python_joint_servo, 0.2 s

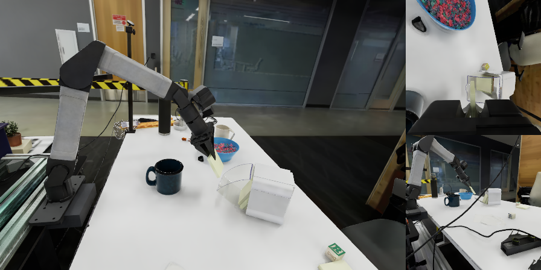R joints 13 106 81 -30 9 -58, 461 37 151, 59 -3 -81, 74 -38 56, 8. Camera 294 -530 484, 20 90 -40, 98 -18 9
arm.servo_j([0.221, 1.854, 1.416, -0.516, 0.165, -1.007])
arm.gripper.move(0.008)

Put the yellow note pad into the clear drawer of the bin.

arm.servo_j([0.202, 1.869, 1.430, -0.466, 0.184, -1.025])
arm.gripper.move(0.000)
